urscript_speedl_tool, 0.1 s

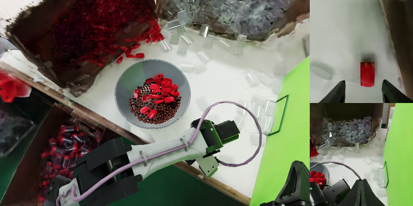R 223 331 8, 31 31 90, 94 0 -33, 0. L 120 708 88, 1 100 3, -77 3 -64, 41. Camera 752, -1 94 34, 100 1 0

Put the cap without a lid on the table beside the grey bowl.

speedl(in_tool([0.000, 0.000, 0.000, 0.00, 0.00, 0.00]), a=5) # right
rq_move(255) # right
speedl(in_tool([0.000, 0.000, 0.000, 0.00, 0.00, 0.00]), a=5) # left
rq_move(138) # left
